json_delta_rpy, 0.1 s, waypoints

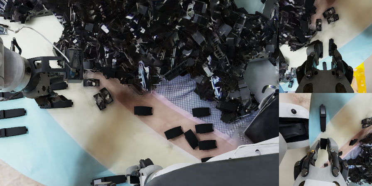R 220 44 47, 21 32 -92, 98 -2 21, 24. L 450 191 50, -2 -43 -90, -100 7 0, 31. Camera 173 47 990, 25 -4 -97, -15 -99 0

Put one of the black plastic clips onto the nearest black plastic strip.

{"right": {"position": {"x": -0.8, "y": 8.2, "z": -4.0}, "rotation": {"roll": -0.3, "pitch": -0.7, "yaw": 3.6}, "grip": 0.00}, "left": {"position": {"x": 13.1, "y": 6.1, "z": -2.0}, "rotation": {"roll": 0.1, "pitch": 0.5, "yaw": 0.3}, "grip": 0.27}}
